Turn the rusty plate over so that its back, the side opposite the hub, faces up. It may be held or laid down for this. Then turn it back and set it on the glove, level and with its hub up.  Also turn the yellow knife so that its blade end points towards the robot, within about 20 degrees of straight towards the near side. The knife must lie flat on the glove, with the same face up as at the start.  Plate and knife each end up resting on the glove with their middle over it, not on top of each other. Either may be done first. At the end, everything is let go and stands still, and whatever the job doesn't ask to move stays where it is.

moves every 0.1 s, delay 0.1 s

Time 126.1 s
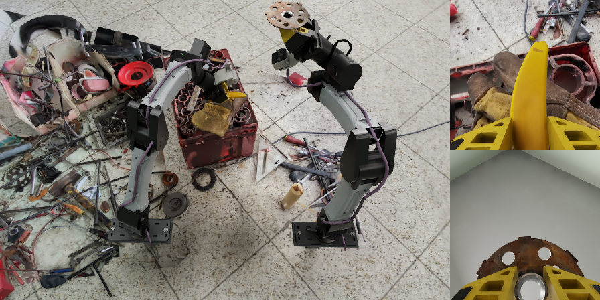C562 R530599387417444506492501400020 L502696414566574506511499401026

L498502503497475501490
L497492504498464501490
L498481508500455500490
L500473515502448499490
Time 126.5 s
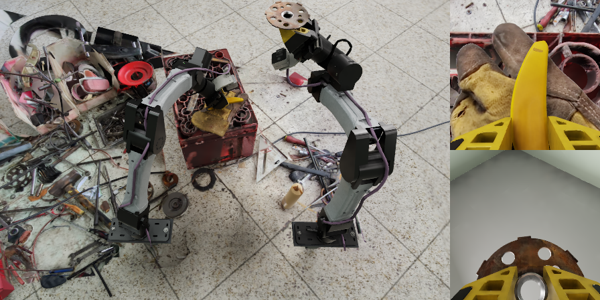C562 R530599387417444506492501400020 L501702412559579516538491408026

L497476519502444499490
L493484519500441500490
L489491517498439500490
L485492515498438501490
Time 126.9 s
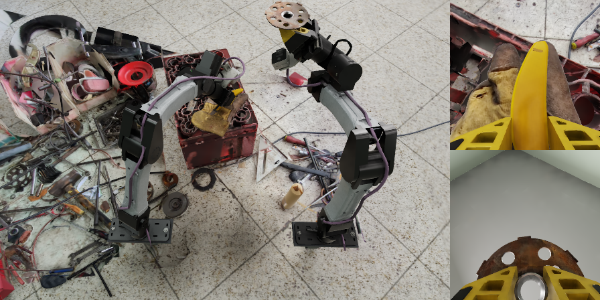C562 R530599387417444506492501400020 L503699415541581542578492438026

L484493513498442501490
L483495513499446501490
L482514509497459502490
L481533503495471504490
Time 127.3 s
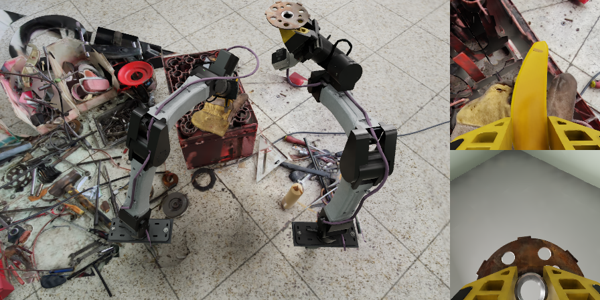C562 R530598386417444506492501400020 L503693419520580557598489481026

L482538499495482505490
L486534499497489505490
R498501505495498501490 L490525499499494505490
R495503510489496501490 L494517501501496504490
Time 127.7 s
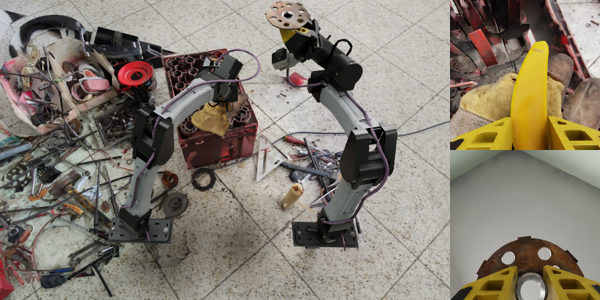C562 R530598386417444506492501400020 L499701418511583555599491495026

R489506521475492502490 L495512502501497504520
R484510531464489502490 L496511502501498504520
R478516539453487503490 L496511501501498504519
R475520544446486504490 L496511501500498504500
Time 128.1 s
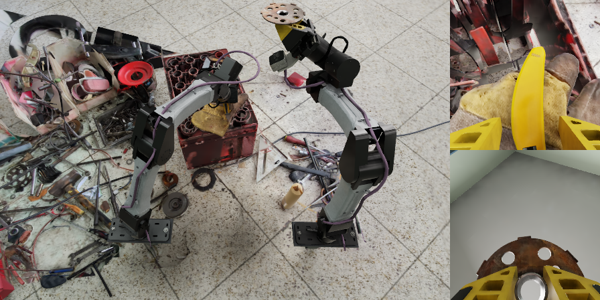C562 R526601391416447512501476403020 L499701419510582556599491496044

R474525546442487505490 L495500495499498504500
R473530545441488505490 L495487490499499503500
R472534542441489505490 L493467482499500502506
R472538539441490505490 L490448475500500501506
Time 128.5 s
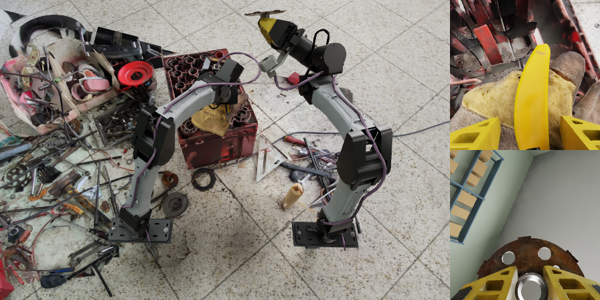C562 R519608401414456527512433427020 L498703418507583556600494497046

R471543535440492505490 L467436470502503500513
R471549532440493504490 L444429466504505500510
R471556527440495503490 L425435462505508501517
R471559522440496503490 L414447466504509502512
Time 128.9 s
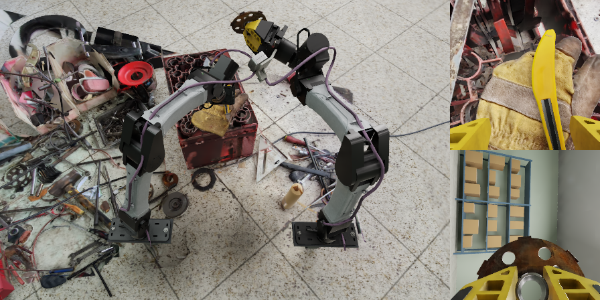C562 R510622409412476542519403483020 L487687408507582556600495494065

R471564515440498502490 L415460468502511503517
R472566510440499501490 L422466468502514503511
R474568502440501500490 L431469467501516503515
R476568496441503499490 L437471466501516503509
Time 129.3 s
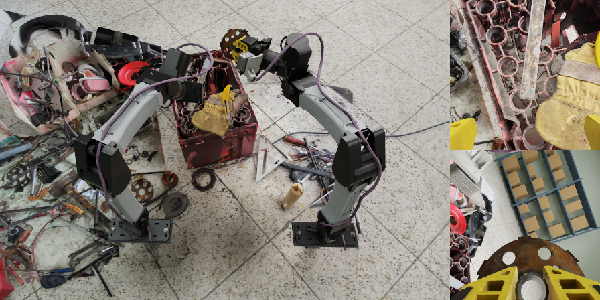C562 R503639411412499548519408534020 L461677402507581558600498491084

R479568488441505498490 L456476471501515502508
R481568482441506497490 L472484475500514501500
R486567474442508495490 L490493481498512501500
R489567468443510493490 L499497486498509500500
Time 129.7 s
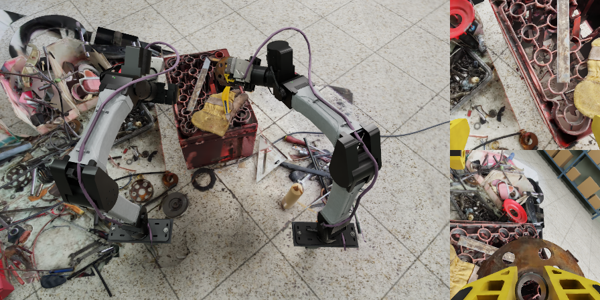C562 R499659406416531545519440577020 L445670396510580560599501483093

R482564469450508492490 L502497488499507499500
R474561472456506492490 L501496490499505499500
R456556486471500495490 L501495491500504499500
R443551496482494498490 L500494491500503498500
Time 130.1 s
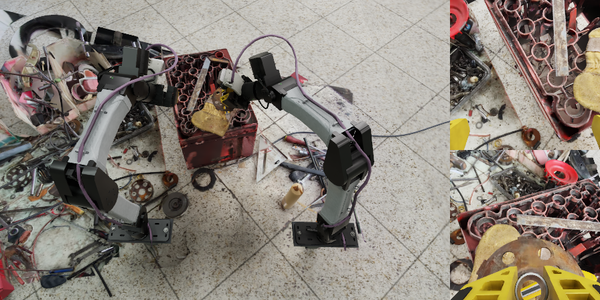C562 R493680396425560529523483596020 L445671395512581557598501478093

R443545504491492501490 L500494492
R448540506496491503490 L499494494
R465531505499494505490 L500497497
R476523506502496507490
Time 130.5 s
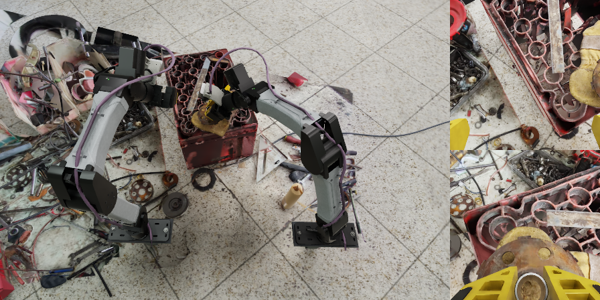C562 R481696395427566518517491598020 L445669393514580558597500476093

R482516506503497508490 L500502501
R485518505502497507490 L499502501
R486514503501497506490 L499502501
R487511503500497505490 L500502501
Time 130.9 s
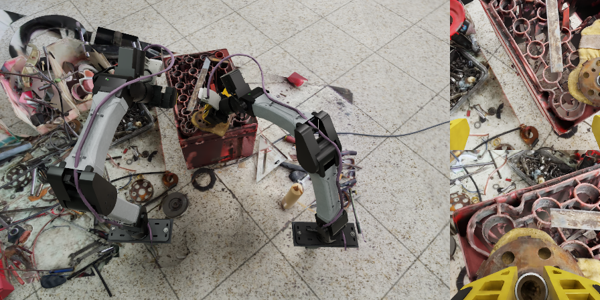C562 R479701397426564519517489598020 L445669393515580558597499476093

R487509502500497505523 L500502501
R488508501500497505523
R488508501499497505522
R490511498498497503500
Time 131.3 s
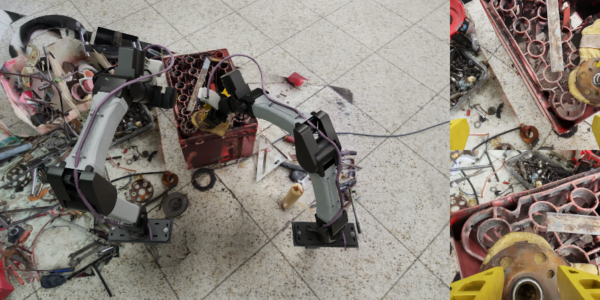C562 R478700398424562521517487598042 L445669393515580557597499476093

R499504495496497502505
R508494493496497501500
R522475491497498501511
R535461488498498500509
